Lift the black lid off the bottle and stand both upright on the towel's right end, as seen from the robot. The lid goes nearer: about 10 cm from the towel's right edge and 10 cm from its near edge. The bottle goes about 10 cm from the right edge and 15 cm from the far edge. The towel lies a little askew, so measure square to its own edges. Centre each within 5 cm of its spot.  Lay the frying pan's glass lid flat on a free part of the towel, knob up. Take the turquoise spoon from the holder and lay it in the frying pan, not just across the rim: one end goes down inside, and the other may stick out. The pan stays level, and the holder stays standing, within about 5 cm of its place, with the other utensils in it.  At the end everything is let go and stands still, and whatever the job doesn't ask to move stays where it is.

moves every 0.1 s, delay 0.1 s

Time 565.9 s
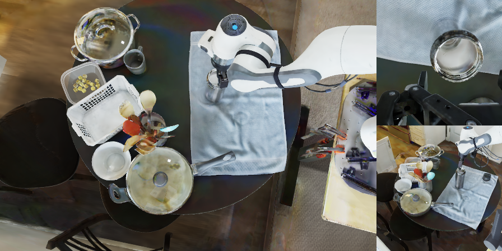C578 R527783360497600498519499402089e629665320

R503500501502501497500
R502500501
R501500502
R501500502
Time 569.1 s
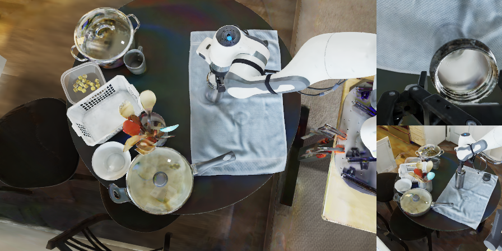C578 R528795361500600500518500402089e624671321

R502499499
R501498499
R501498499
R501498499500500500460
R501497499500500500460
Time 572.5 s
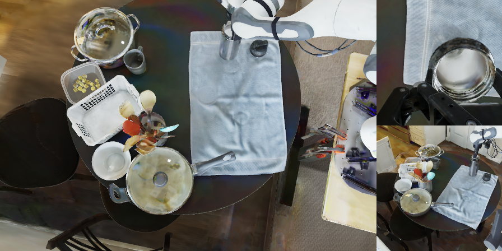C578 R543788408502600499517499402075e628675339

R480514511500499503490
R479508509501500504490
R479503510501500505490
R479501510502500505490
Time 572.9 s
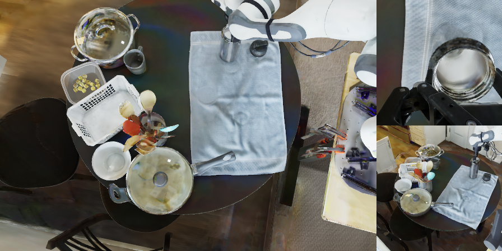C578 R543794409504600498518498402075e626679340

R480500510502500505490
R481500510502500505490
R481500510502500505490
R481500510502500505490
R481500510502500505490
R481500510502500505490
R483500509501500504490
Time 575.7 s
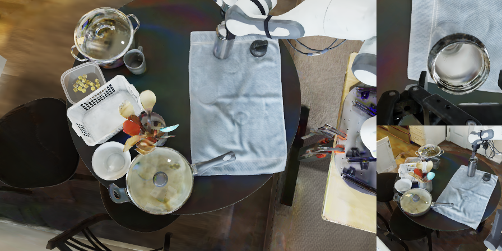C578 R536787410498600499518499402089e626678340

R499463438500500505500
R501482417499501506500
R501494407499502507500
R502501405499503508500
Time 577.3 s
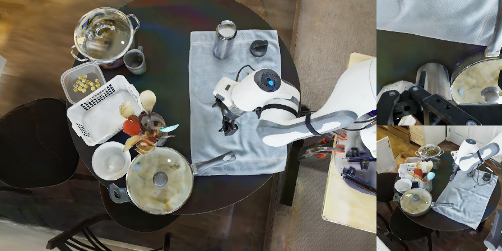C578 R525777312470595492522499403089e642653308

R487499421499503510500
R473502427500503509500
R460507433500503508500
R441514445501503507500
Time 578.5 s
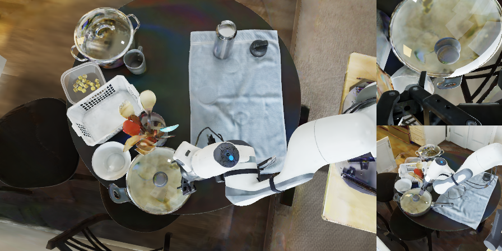C578 R485792265458590489522498402089e617684289

R466542497502502501500
R473530499
R478522501
R484513502
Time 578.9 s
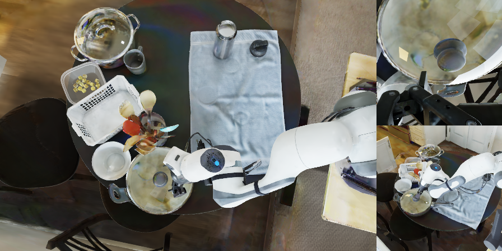C578 R478802264458590489522499402089e611696288

R488508503
R492505503
R494504503
R495505504
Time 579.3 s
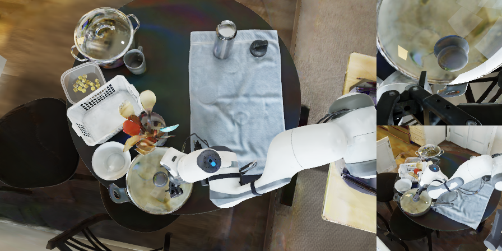C578 R477802263457590489522499402089e610700288

R496505504
R497506504
R498504502
R499502500
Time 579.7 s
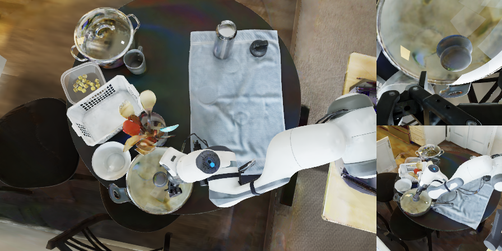C578 R476804265457590491520500402089e610701288

R499500499
hold
hold
hold
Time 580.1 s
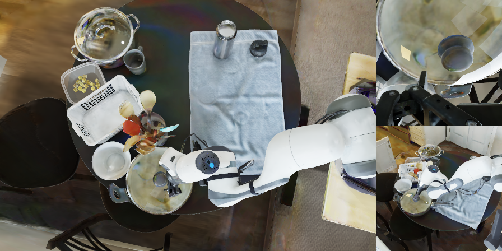C578 R475804265457590491520500402089e610702288

hold
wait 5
R499507500500500500487
R496514499500500499487
R493522499500500499490
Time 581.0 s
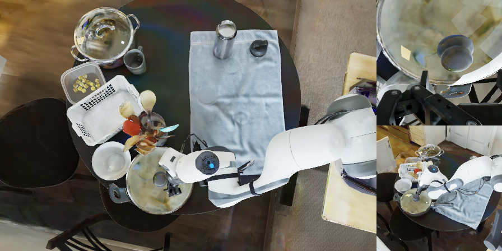C578 R476805264458590492520500402076e609703287

R488528498500500499500
R486529497
R484528497500500499500
R485522498
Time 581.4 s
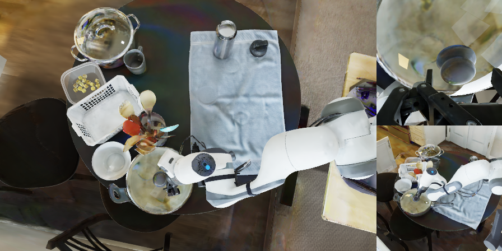C578 R475812264460591492520500402075e608710287

R485516498
R487508499
R490504500
R492501502
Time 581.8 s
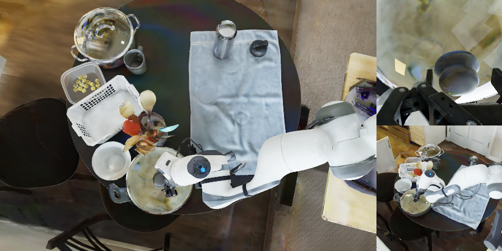C578 R473816263461592492520500402075e607717287

R494500502
R495500503
R496500503
R496501503
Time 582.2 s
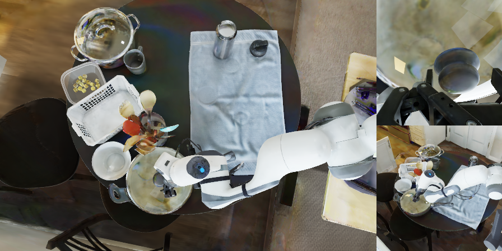C578 R472816263460591492520501402075e607719287

R498501502
hold
hold
R500500498
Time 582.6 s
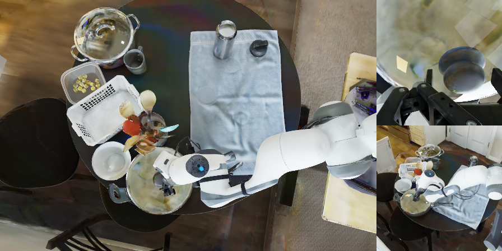C578 R471817264460591493520501402075e607720288

R500499498
hold
hold
hold
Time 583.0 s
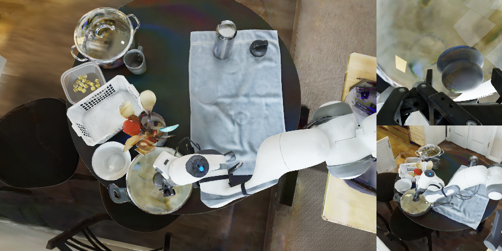C578 R471816263460591492520500402075e607720288

hold
R501500500500500500460
R501500500500500500460
R501500500500500500460
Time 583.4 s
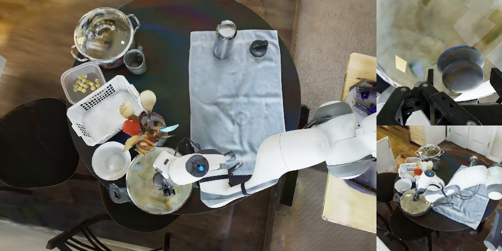C578 R471816263460591492520500402062e607720288

R501500500500500500460
R501500500500500500460
R501500500500500500460
R501500500500500500460
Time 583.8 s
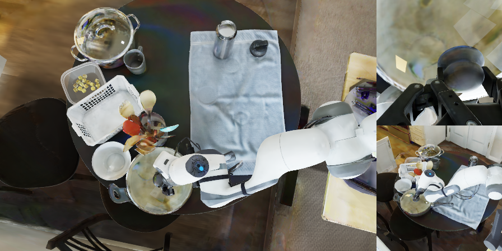C578 R471816264460591492520500402051e607719288

R501491497
R502482495
R504470492
R506457489
R516449489
R527445490500501500490
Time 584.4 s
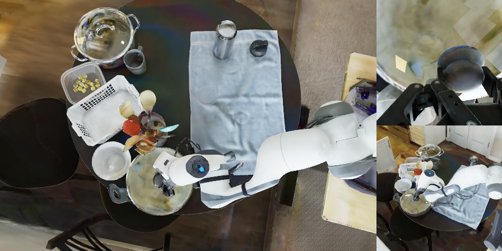C578 R471813262460591492520500402051e608714287

R549453499500503500490
R567462508500504500490
R582472524501505500490
R596481538501505499490
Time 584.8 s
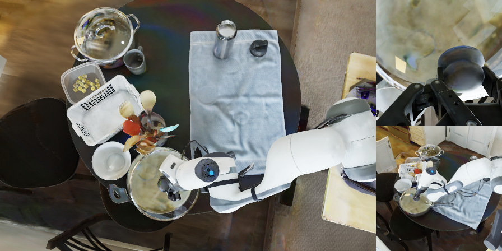C578 R479802259458590491519499402051e612697286

R603493557501506497490
R608504571502507495490
R603509582502506495490
R589501585501505497490
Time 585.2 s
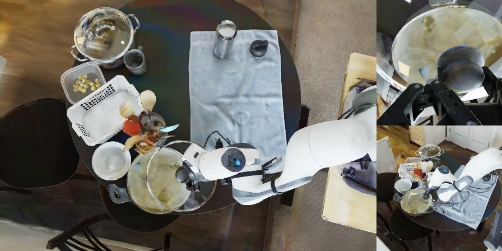C578 R502804274460592495513500401051e619680290

R569486582500503501490
R556475578499503503490
R550471576499503505490
R548471575500503505490
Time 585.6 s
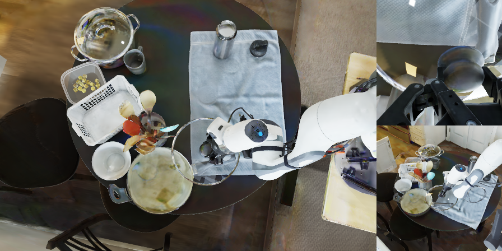C578 R520807298463593496509499400051e624670303

R548474575500503505490
R547476575501502504490
R546480575501502504490
R545483576502502504490
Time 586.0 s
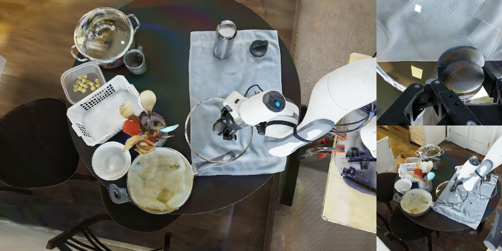C578 R533806319463593496505497400051e630665318

R538500566503502505490
R532517556503501505490
R519532535503500505490
R507543518503500505490
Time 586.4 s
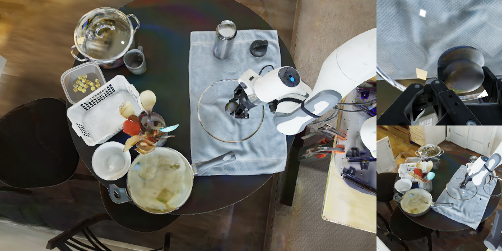C578 R546812338463593497502498400051e633666331

R497543507503499505490
R491540504503499505490
R486530507503499505490
R484522512504499505490
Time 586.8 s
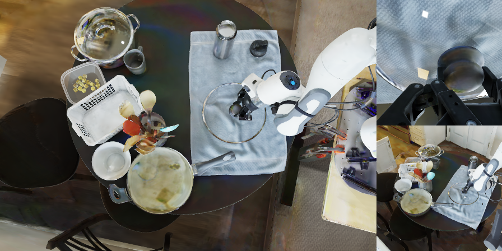C578 R549827336463593495502496400051e627675337

R484513514505499505490
R486507515505499505490
R487503513505499504490
R490503512504499503490
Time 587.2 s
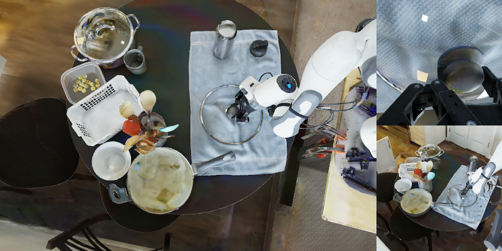C578 R547831336461592496502496400051e624681339

R492502511504499503490
R494502511504499503490
R494501511504500503490
R495501511504500502490
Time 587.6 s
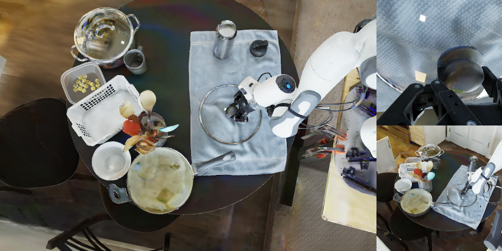C578 R546832337461592496502497400051e623682339

R495501511504500502490
R495501511504500502490
R495500510503500502490
R497499507
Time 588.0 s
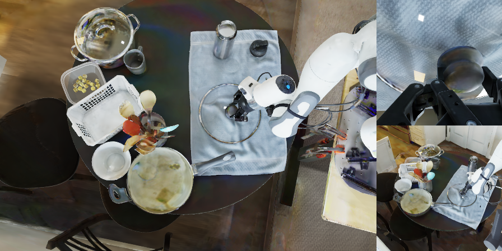C578 R545832338460592497502498400051e623682339

R498499506
R499499505
R500499503
hold
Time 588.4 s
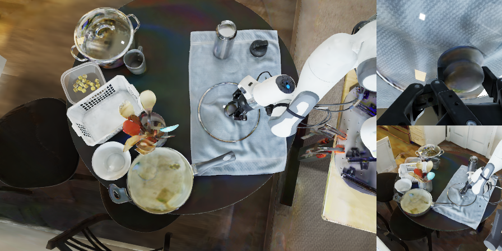C578 R545832339459591499502499400051e622683339

hold
hold
hold
R501499499500500500521
R501499499500500500521
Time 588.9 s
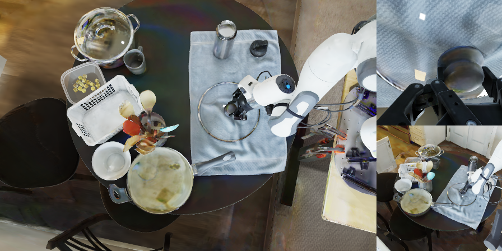C578 R545832339459591499503500400051e622683339

R501499499500500500521
R502500498500500499514
R503491497
R503482497
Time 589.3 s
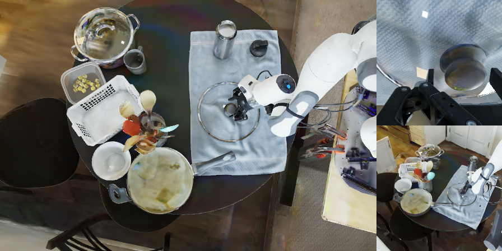C578 R544832340458591500503501400072e623682338

R502462496
R503445495
R499428489498498496500
R496417483497497494500
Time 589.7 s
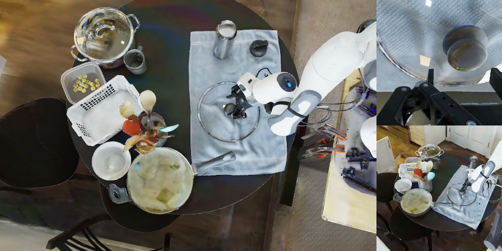C578 R540821341456590501504503400072e626675335

R487415477497496491500
R482417474497495490500
R475423470498494489500
R467429470498494489500
